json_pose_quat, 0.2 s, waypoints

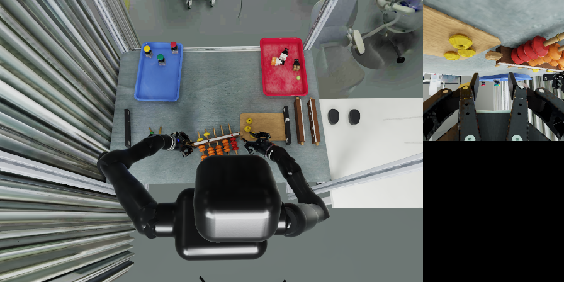R 392 -148 74, 61 57 -55, -68 73 1, 47. L 363 131 17, 16 -60 -78, 97 25 0, 21. Camera 8 14 1247, 30 2 -96, 1 -100 -2
{"right": {"position": [0.392, -0.148, 0.074], "rotation": [0.439, -0.321, 0.820, 0.178], "gripper": 0.047}, "left": {"position": [0.363, 0.131, 0.017], "rotation": [0.260, 0.581, 0.745, -0.200], "gripper": 0.021}}

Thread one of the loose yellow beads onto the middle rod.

{"right": {"position": [0.398, -0.164, 0.071], "rotation": [0.446, -0.341, 0.807, 0.183], "gripper": 0.048}, "left": {"position": [0.353, 0.129, 0.016], "rotation": [0.257, 0.582, 0.744, -0.204], "gripper": 0.000}}
